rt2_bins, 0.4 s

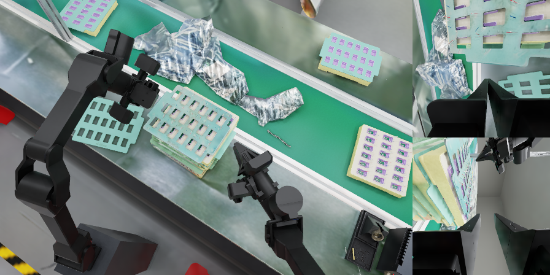R 399 5 209, 62 79 0, 0 0 100, 21. L 465 304 188, 40 -17 -90, -89 17 -42, 0. Camera 141 3 855, 36 13 -92, 37 -93 2

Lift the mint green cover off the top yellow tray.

0 128 128 128 128 128 128 195 128 124 112 128 128 128 255
